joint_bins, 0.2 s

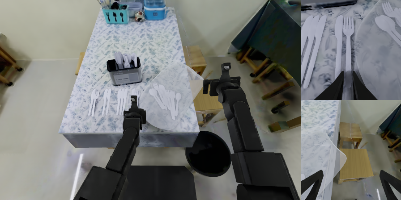R joints -7 10 0 -86 0 1 35, 615 -283 155, 85 -10 -52, -1 -98 17, 99. L joints -1 5 -16 75 -1 17 -29, 521 100 18, 71 2 -70, 2 -100 -1, 15. Torso joints 0. Base. Camera 218 25 652, 50 0 -86, 1 -100 0

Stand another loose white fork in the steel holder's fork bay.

128 128 128 128 128 128 128 254 130 124 119 127 137 137 128 20 128 128 128 128
